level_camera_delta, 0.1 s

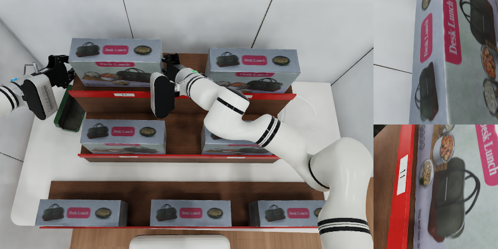R -39 639 418, -40 62 68, -1 -74 67, 23. L -300 638 414, 39 51 76, 0 83 -56, 24. Camera 955, 3 94 35, 100 -3 0

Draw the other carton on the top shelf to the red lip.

R482494482501496504501 L515496489500504498499
